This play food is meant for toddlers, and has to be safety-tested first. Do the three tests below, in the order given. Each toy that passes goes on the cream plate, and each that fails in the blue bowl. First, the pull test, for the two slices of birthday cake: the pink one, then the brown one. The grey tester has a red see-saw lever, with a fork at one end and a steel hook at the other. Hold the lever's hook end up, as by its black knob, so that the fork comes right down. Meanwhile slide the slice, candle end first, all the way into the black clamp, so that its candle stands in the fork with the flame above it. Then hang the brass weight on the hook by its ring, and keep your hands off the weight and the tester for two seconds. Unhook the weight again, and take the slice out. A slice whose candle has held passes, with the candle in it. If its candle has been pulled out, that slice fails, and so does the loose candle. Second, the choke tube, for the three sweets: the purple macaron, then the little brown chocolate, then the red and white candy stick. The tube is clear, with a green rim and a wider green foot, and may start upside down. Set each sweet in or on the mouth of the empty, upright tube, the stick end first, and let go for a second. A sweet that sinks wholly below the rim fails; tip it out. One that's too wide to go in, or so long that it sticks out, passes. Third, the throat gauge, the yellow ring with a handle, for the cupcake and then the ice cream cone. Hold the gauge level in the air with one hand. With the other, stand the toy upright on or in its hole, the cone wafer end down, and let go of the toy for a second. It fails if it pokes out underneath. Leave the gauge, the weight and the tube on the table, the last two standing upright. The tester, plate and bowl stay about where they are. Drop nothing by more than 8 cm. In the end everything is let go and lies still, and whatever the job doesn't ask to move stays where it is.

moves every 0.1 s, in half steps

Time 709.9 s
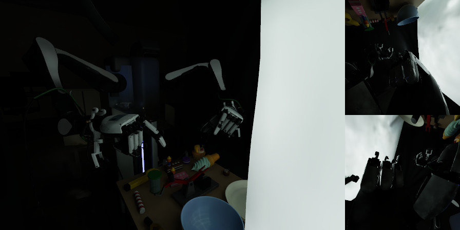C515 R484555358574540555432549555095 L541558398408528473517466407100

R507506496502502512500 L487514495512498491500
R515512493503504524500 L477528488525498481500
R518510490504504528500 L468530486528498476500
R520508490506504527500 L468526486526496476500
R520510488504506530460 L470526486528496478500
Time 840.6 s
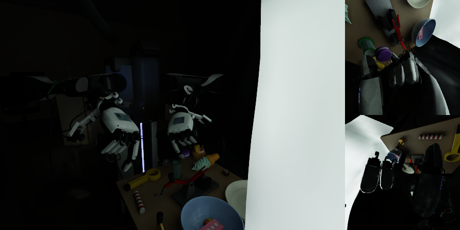C515 R463560349529591530429500570053 L514573385475597503490501401034

L544486466
L549490461
L561488450
L544492464
L542496465
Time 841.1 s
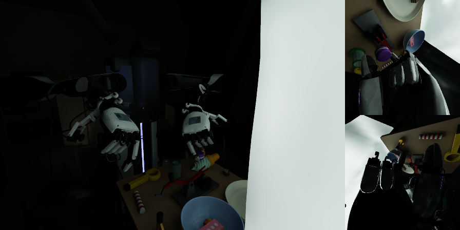C515 R463560349529591530429500570053 L525571378475597503491501400034

L547498460
L559496449
L540496465
L538504466
L542512458
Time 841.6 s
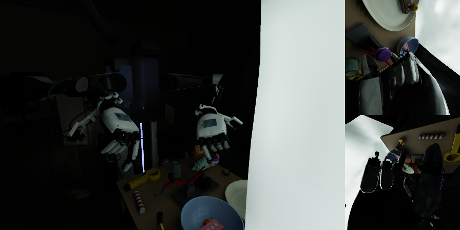C515 R463560349529591530429500570053 L537571369475597502490500400034

L551516452
L552530456
L548542457500498502490
L536540466
L531548471
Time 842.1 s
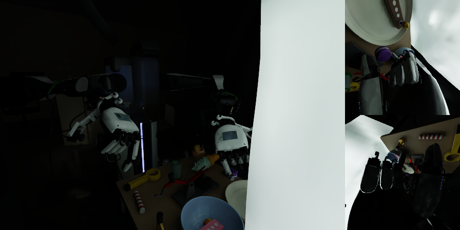C515 R463560349529591530429500570053 L549578360475597502490500400034

L530556469
L523550475
L516548480
L513544483
L509538484
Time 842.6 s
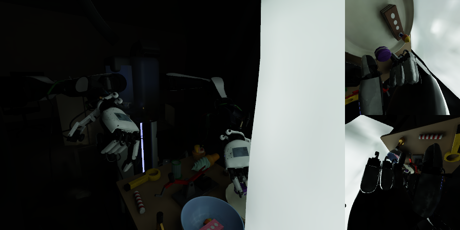C515 R463560349529591530429500570053 L555589355475597502491499400034

L508534488
L502522491
L497518495
L495518497
L495520497
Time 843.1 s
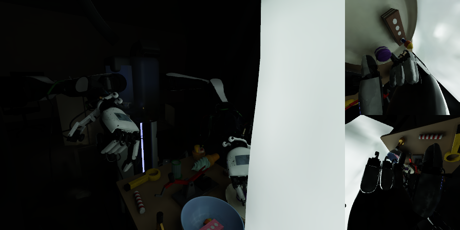C515 R463560349529591530429500570053 L556593353474597502491500400034

L496520499
L496518499
L496518499
L496514499
L496508499500498500518
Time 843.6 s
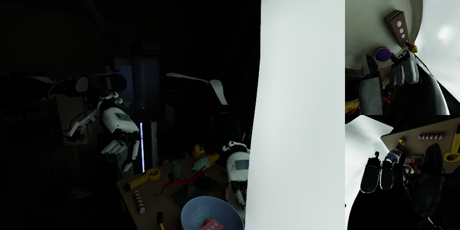C515 R463560349529591530429500570053 L557597354474597502492500400034

L495504497500498500518
L495502497500500500515
L494502499500502500510
L494502499500502500507
L496502501500500500506
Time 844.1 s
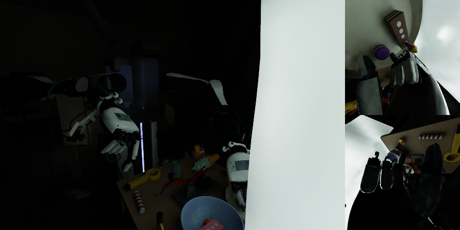C515 R463560349529591530429500570053 L557597353475597501492499400042

L498502500500500500505
L498500500500500500505
L500500500500500500505
L500500500500500500505
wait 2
L502470500
L502440502
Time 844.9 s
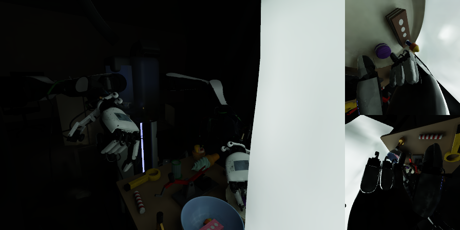C515 R463560349529591530429500570053 L555596354474596503492501400043

L505434513497496496500
L514444530497492495500
L521472553499492494500
L520492567499490496500
L521500573500490498500
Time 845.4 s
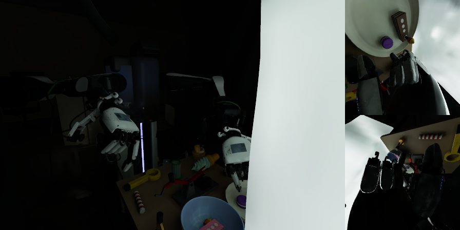C515 R463560349529591530429500570053 L555588362474596500500500400043

L522504575499492496500
L519502574500490498500
L519502574499492496500
L519502572500492498500
L519502574502492498500
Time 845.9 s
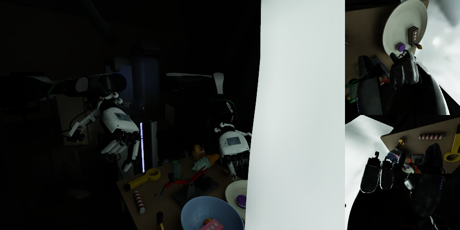C515 R463560349529591530429500570053 L556589377472596498507500400043

L518502568501492496500
L518502558501492496500
L517502550501494496500
L513500532
L512500526502496498500
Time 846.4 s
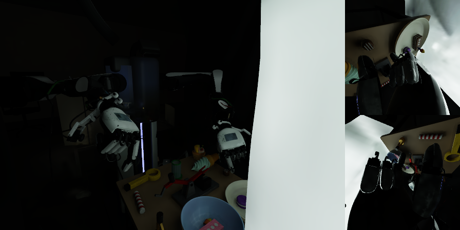C515 R463560349529591530429500570053 L558590389473596496513500401043

L509500523
L509500523500496498500
L508500521
L508500521502496498500
L508500519
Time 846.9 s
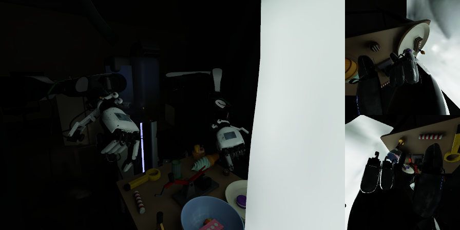C515 R463560349529591530429500570053 L559590393473596496516500401043

L506500519
L505500515500498498500
L506500509
L505498503
L504498501
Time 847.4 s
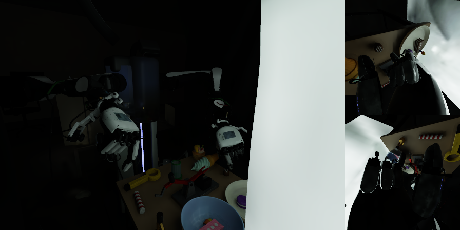C515 R463560349529591530429500570053 L559590395474596496517500401043

L504498501
L504498501
hold
hold
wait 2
L498518500
